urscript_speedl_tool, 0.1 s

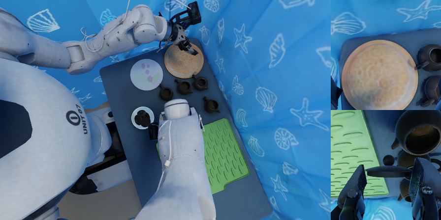R 62 705 59, 7 100 -1, -19 2 98, 56. L 126 609 420, 80 57 16, 21 -2 -98, 120. Camera 821, 1 98 18, 100 -1 0

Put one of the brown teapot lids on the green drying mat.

speedl(in_tool([-0.135, -0.056, 0.025, 0.01, -0.06, 0.45]), a=5) # right
rq_move(222) # right
speedl(in_tool([0.000, 0.000, 0.000, 0.00, 0.00, 0.00]), a=5) # left
rq_move(0) # left
